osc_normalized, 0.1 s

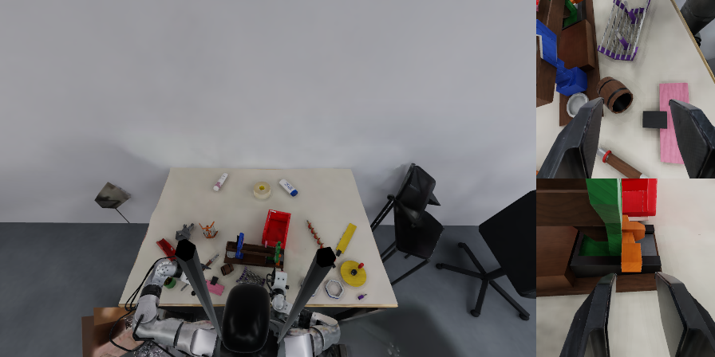R 284 -80 47, 94 0 -35, -4 -99 -11, 25. L 220 212 129, 11 -77 -63, -90 20 -39, 48. Camera -49 -47 1061, 65 3 -76, 6 -100 1

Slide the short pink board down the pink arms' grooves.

[0.000, 0.000, 0.000, 0.000, 0.000, 0.000, 0.40, -0.011, -0.011, -0.028, 0.054, -0.038, -0.087, -0.16]
